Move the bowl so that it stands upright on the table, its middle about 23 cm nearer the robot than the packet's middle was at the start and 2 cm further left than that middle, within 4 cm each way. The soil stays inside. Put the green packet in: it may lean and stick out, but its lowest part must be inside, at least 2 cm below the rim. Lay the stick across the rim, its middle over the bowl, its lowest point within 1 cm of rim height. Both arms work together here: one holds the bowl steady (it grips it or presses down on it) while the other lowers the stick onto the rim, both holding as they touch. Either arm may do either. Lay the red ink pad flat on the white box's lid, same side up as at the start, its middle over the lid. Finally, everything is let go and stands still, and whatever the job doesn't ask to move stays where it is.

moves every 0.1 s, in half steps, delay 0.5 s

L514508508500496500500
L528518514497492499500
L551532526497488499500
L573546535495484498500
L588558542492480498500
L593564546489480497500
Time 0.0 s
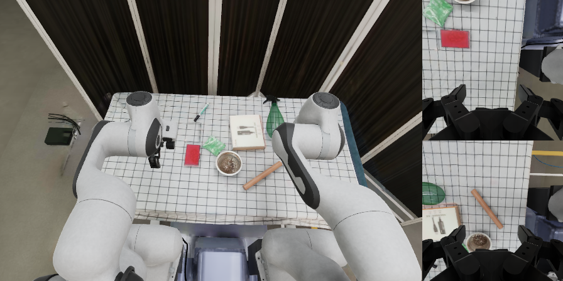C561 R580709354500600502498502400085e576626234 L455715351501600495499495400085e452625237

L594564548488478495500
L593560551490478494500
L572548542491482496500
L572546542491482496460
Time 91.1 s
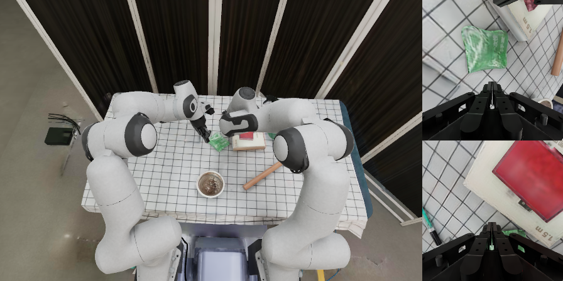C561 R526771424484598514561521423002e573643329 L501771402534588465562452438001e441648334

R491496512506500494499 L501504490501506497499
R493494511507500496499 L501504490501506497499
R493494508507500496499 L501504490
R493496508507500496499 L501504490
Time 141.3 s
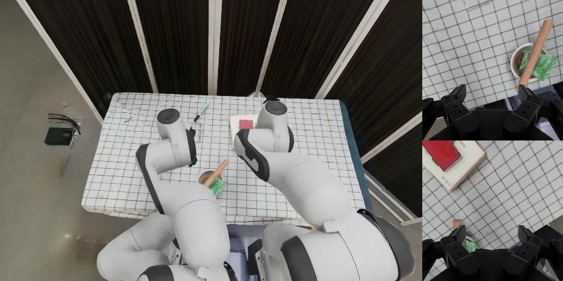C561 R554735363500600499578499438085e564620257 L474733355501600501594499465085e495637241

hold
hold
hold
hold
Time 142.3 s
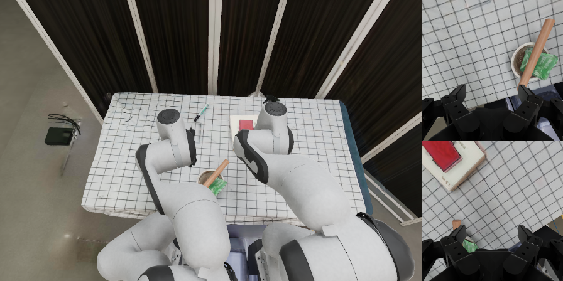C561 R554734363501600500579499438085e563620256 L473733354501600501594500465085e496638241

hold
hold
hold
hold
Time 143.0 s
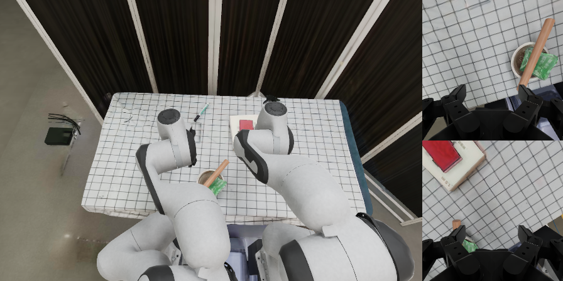C561 R554734363501600499578499438085e563620256 L474733354501600501594500465085e496638241

done
